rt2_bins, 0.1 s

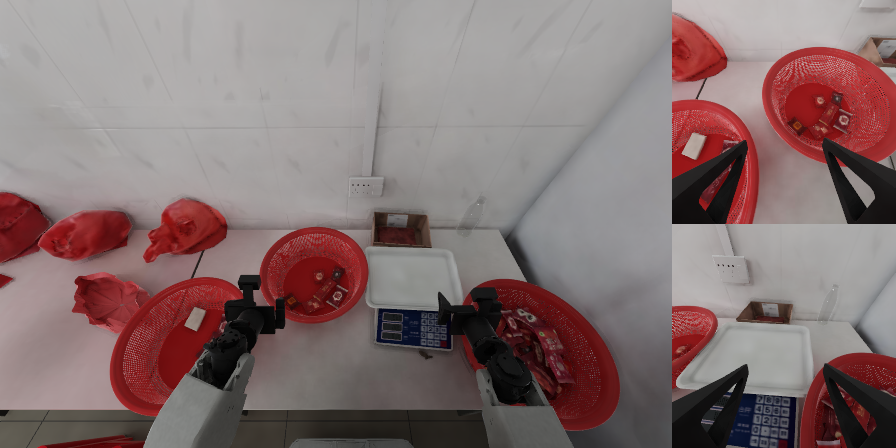R 450 -251 208, 94 -1 -35, 0 -100 3, 89. L 439 250 195, 77 0 -63, 0 -100 0, 89. Base. Camera 159 61 820, 66 0 -75, 0 -100 0

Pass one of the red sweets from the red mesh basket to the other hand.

0 128 128 128 128 128 128 2 128 128 128 128 128 128 2 132 127 128
